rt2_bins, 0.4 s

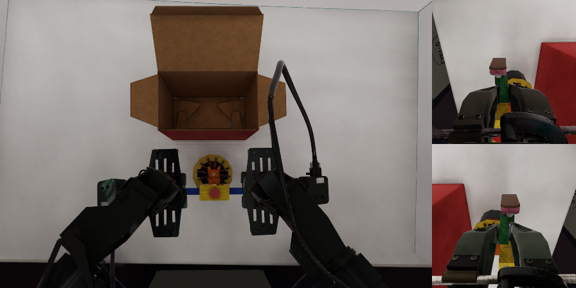R 252 -80 206, 0 12 -99, -100 0 0, 12. L 252 62 203, -2 -14 -99, 100 0 -2, 12. Camera 298 -4 854, 7 -1 -100, -1 -100 1

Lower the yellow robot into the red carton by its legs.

0 129 128 129 128 128 128 255 128 128 129 128 128 128 255
